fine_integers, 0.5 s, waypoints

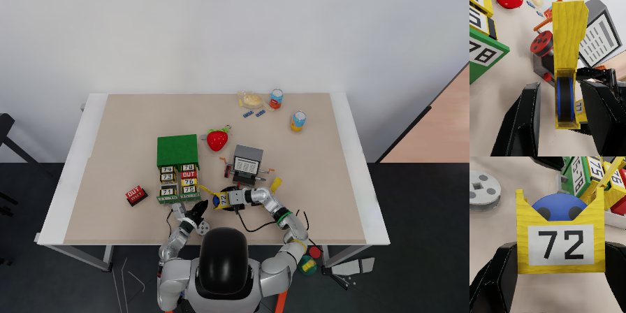R 303 26 71, 1 87 -49, 92 18 35, 62. L 277 101 99, 89 -44 -11, -18 -58 79, 32. Camera -108 -15 1107, 51 1 -86, 5 -100 2
30332,2640,7050,-12822,-19325,-11483,6197,27737,10138,9907,18124,4347,12844,3156

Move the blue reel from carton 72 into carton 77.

30336,2636,7047,-12832,-19346,-11475,5812,27631,8265,9551,17685,4217,12297,3094
